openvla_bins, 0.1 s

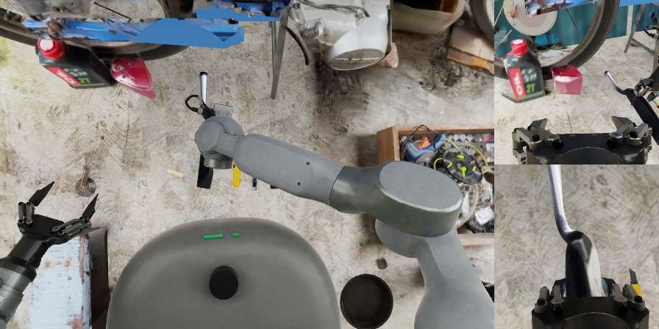R -109 -77 869, -19 -10 98, 97 11 20, 53. L -375 55 625, 19 -73 66, 96 28 3, 97. Camera 894, 7 -7 -99

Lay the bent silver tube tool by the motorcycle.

128 128 128 128 128 128 30 128 128 128 128 128 128 255
